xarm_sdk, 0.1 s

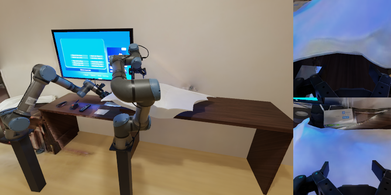R 380 -513 279, 47 -2 -88, 1 -100 2, 88. L 506 -189 -4, -3 -82 -57, -100 3 1, 88. Camera -903 -745 639, 91 11 -39, 12 -99 0
right.set_servo_cartesian([380.2, -513.1, 278.6, 178.4, -28.3, 1.3])
right.set_gripper_position(850)
left.set_servo_cartesian([505.8, -189.3, -4.1, 179.1, -55.1, -91.0])
left.set_gripper_position(850)

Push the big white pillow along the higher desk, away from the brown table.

left.set_servo_cartesian([497.1, -202.4, 1.1, 179.3, -55.2, -90.7])
